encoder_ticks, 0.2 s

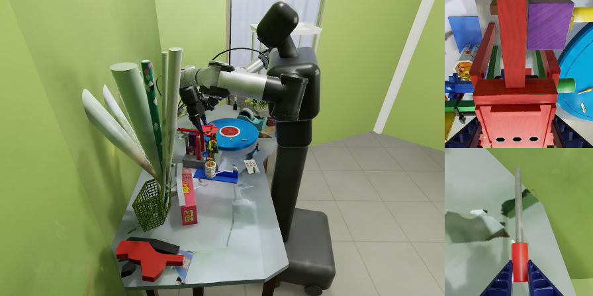R joints -37 -74 54 -103 -21 23 -71, 513 -286 150, 76 27 -59, 61 -61 51, 16. L joints -106 24 -96 -49 125 88 45, 379 21 213, -27 0 -96, 0 -100 0, 66. Camera 58 1124 886, 17 -81 -57, -98 -20 0
1629,1202,2663,876,1805,2312,1242,16,845,2323,951,1488,3470,3047,2564,66

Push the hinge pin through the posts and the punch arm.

1617,1168,2720,824,1816,2210,1125,0,845,2323,951,1488,3470,3047,2564,25
